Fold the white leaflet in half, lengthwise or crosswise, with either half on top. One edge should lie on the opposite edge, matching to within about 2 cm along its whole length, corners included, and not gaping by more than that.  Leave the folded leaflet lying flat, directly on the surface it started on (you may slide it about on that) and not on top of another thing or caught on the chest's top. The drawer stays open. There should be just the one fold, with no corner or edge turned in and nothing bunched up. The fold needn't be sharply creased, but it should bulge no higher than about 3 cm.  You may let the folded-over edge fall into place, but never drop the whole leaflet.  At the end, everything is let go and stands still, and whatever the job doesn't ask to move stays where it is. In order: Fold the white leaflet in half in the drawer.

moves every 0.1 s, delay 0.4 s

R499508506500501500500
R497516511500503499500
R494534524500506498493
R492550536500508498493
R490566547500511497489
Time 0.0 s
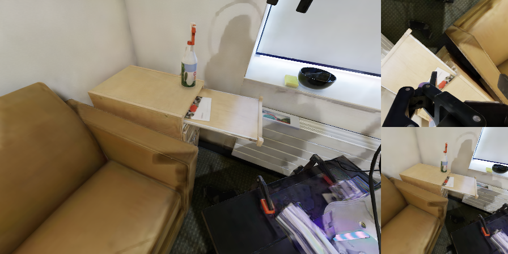C544 R550512349485599498410485460088e619442245

R489576554499513496495
R488580558499514495490
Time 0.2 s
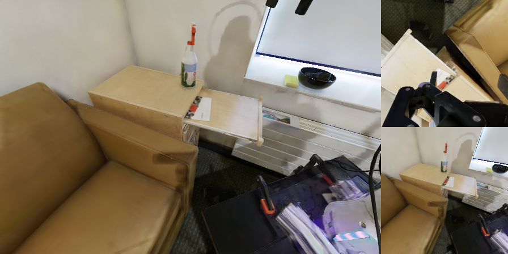C544 R550513350485599498409485460088e618442246

R487581560499514494495
R487581561499514494490
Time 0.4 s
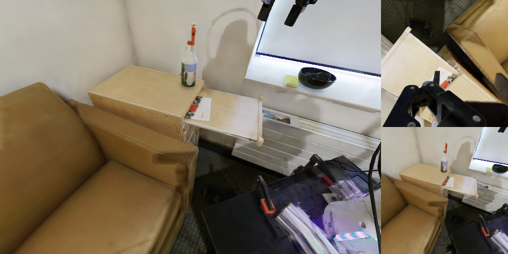C544 R548520354485599499408485463081e616440250

R485579563499513494495
R484578564500513495490
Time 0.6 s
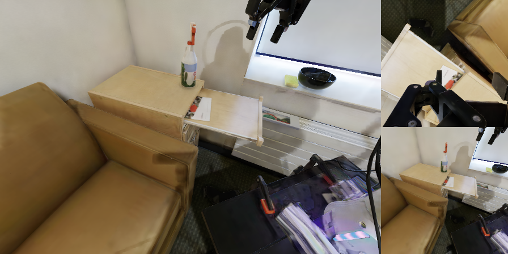C544 R547531361486599499406486469075e611438258

R483579566500513495495
R483580566500514496490
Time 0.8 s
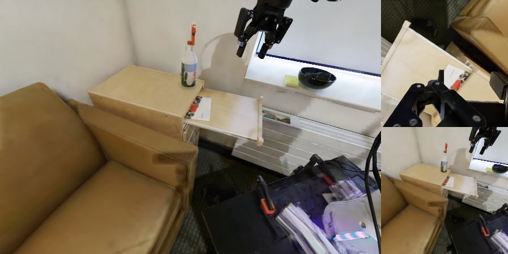C544 R546543368488599499404488476070e605436269

R482580566500514496494
R483581566500514496490
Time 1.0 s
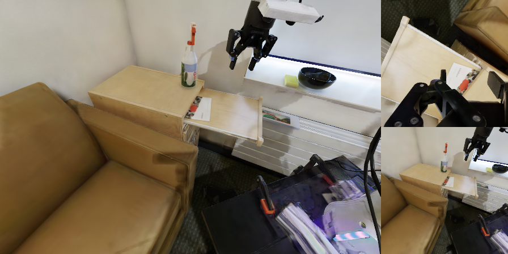C544 R544555376490600500402490482064e600437281

R484581567500514496494
R485577565500513496491
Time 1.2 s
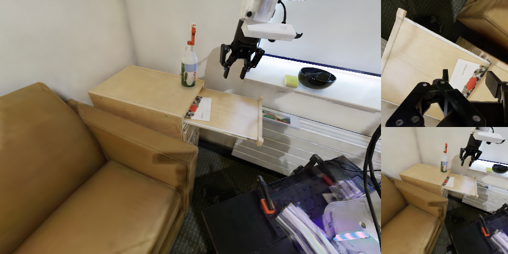C544 R542566384492600500401493488059e594439293

R485573562501512496495
R486561554501510496494
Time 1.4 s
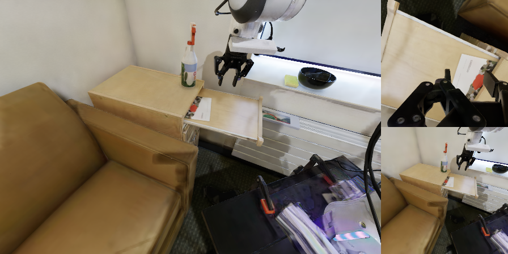C544 R540577391494600500400494494053e589444306

R487550547502508496500
R490535536502506497500
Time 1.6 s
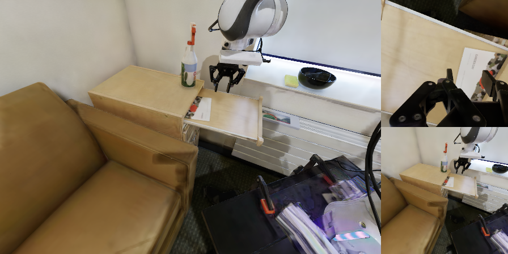C544 R538589399496600499400496501048e584452316

R492523528502505497500
R495511520502503498500
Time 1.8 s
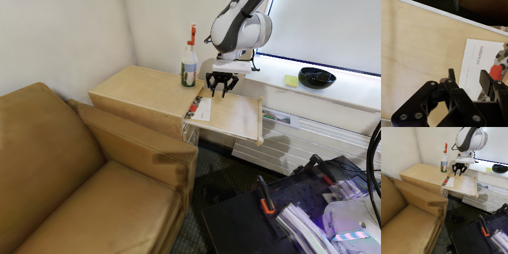C544 R537599406497600498400497507043e580460325

R498504514502502498500
R500500510502502498500
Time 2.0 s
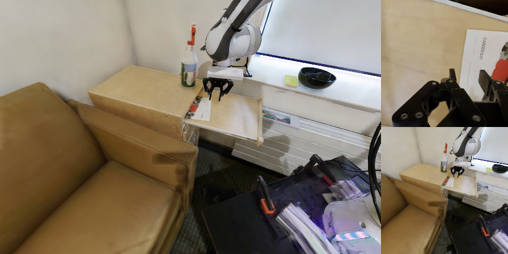C544 R535607411498600498401498510041e577467331

R501499507
R501499506
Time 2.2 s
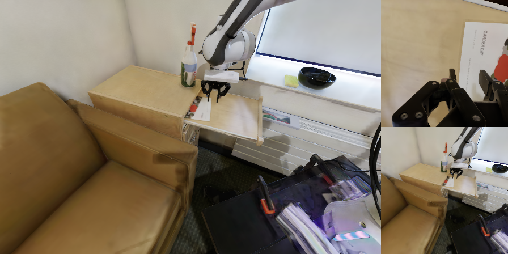C544 R534611414498600498401499512041e575471333

R501499505
R501500504
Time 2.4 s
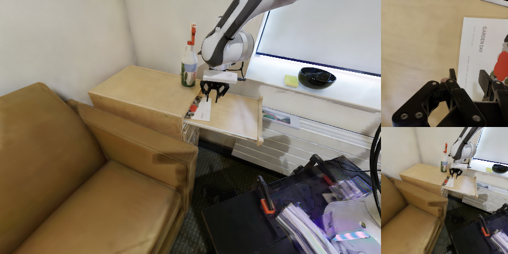C544 R534612416498600499401498513041e575472334

R501500502
hold
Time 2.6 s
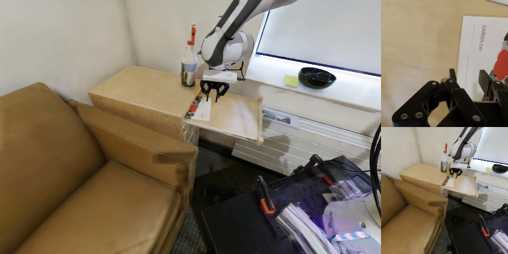C544 R534611416498600499401498513041e575472334

hold
hold
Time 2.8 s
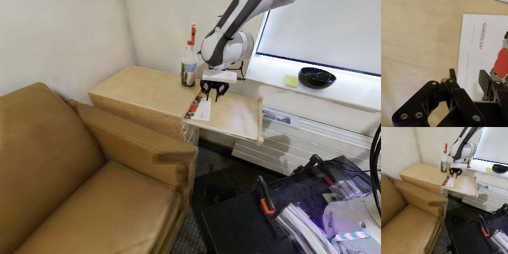C544 R534611417499600500401499514041e574472334

hold
hold
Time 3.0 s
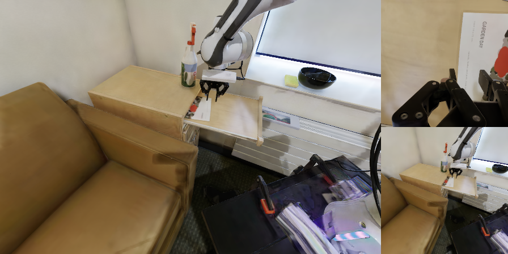C544 R534611417500600500401500514041e574472334

hold
R500506502
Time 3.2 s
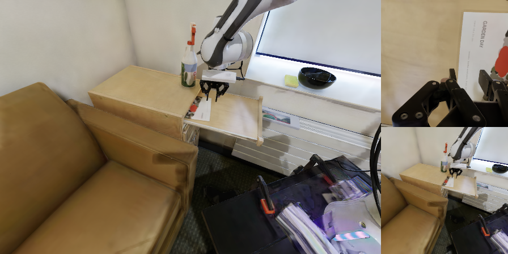C544 R534611417500600501401500514041e574473334

R500512504
R500523508
R501532511
R500534512
R499534512
R498529511
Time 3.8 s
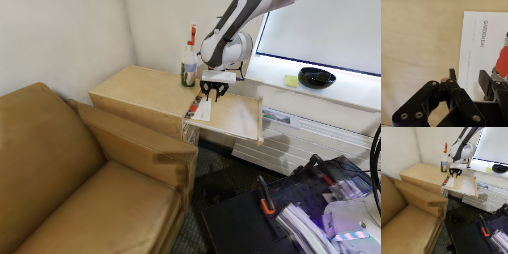C544 R534613418500600500401500514041e573474335

R497525511
R497519509
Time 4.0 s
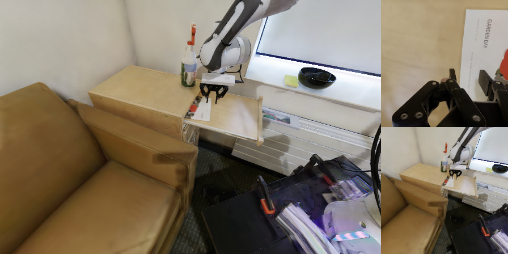C544 R534617418501600499401501515041e573477336

R498515508
R498509507502500502500
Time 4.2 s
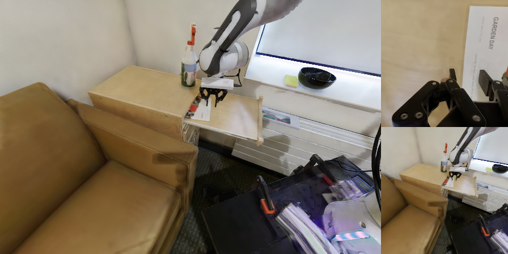C544 R535622419502600498401502515041e572480338

R498506507
R499506506502500502460
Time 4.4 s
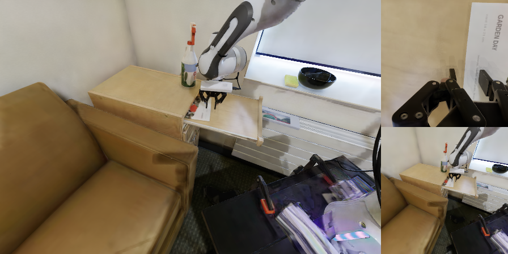C544 R535625419502600498401502515041e571483340

R499505505502500502460
R499505504501500502462
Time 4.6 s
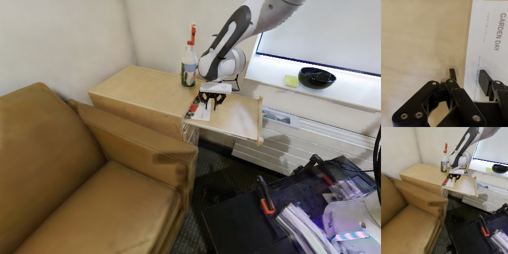C544 R534627420502600498401502515041e571485340

R500507503501500502472
R501507502501500502481
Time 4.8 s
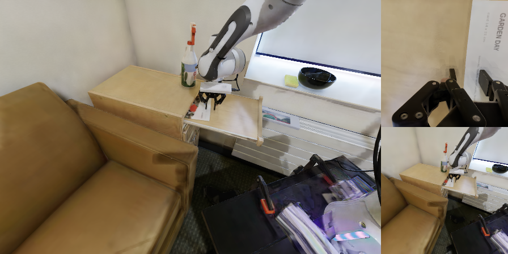C544 R534627420502600498401502515039e571485340

R499507501501500502490
R498506500501500502491
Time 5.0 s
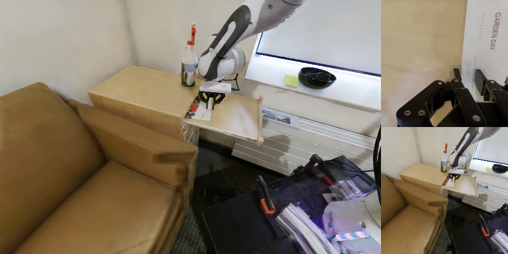C544 R534626421502600499401502515024e571485340

R498506500501500502491
R498506500501500502491
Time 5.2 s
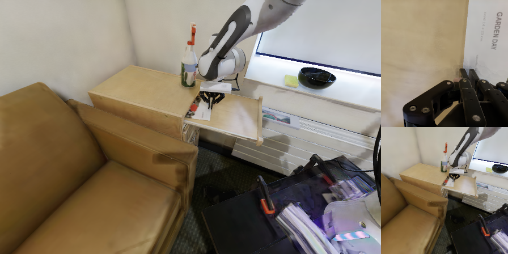C544 R534626421502600499401502515009e571485340

R498505500
R498505500
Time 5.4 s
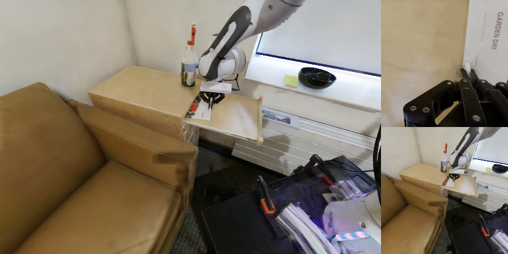C544 R534627421502600499401502515009e571485340

R498505500
R498505500
R498505500
R498505500
R498505500
R500500500
R501495500
R509494498
R517492497
R533491494
R547490490
R558489485
R563487481
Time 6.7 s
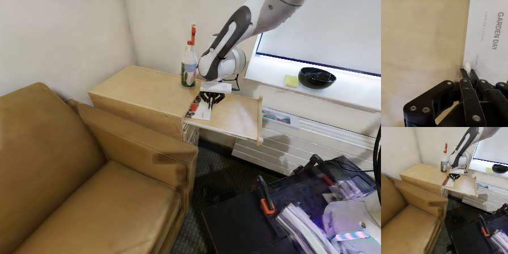C544 R535627422501600500401501515009e571485340

R563485479
R561482477
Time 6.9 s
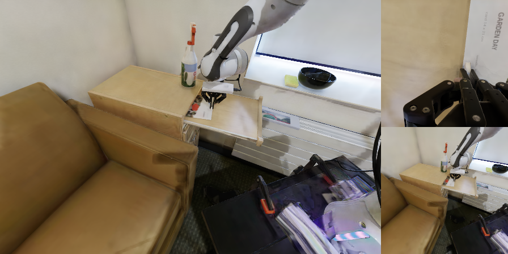C544 R538626422501600501401501516009e573484341

R554476478
R546470480
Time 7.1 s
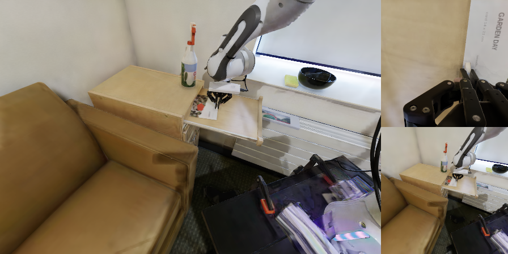C544 R546626422501600501401501516009e576482341

R529461483
R515455486
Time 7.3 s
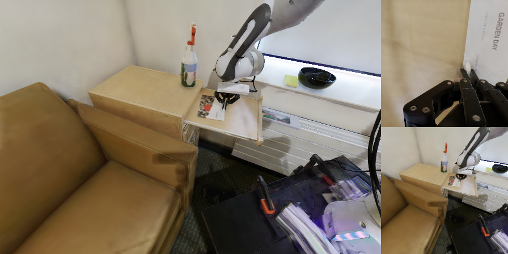C544 R556626421501600501401501517009e580480341

R495451489
R480450490
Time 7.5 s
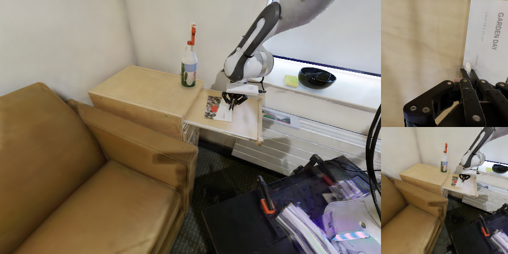C544 R564626420501600500401501517009e584477341

R467456490498498500491
R458463491
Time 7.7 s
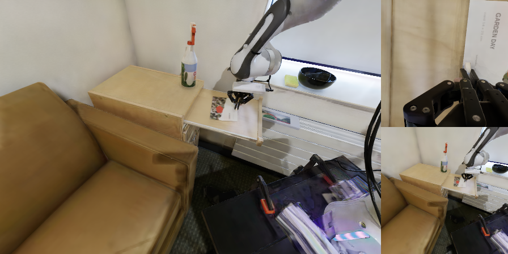C544 R569623419501600500401501517009e587474340

R455476493
R455487496
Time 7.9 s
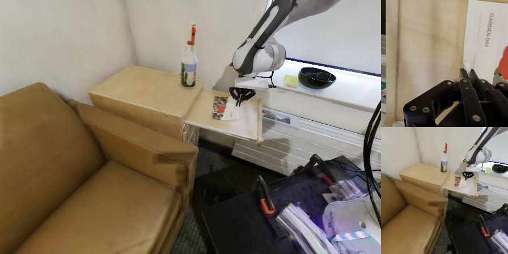C544 R569617420500600502401500516009e587471338

R459499498
R462509501
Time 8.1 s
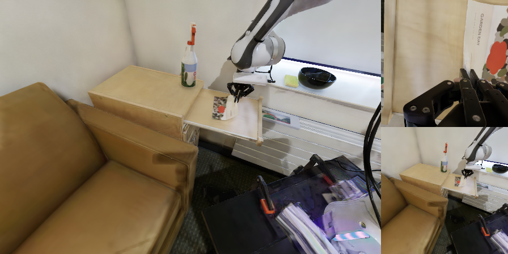C544 R565612420500600502401500515009e586468336

R463514503
R462517504
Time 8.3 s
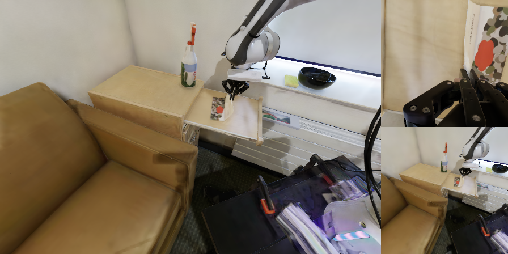C544 R558610419500600502401500514009e584467334

R459515504
R456509506
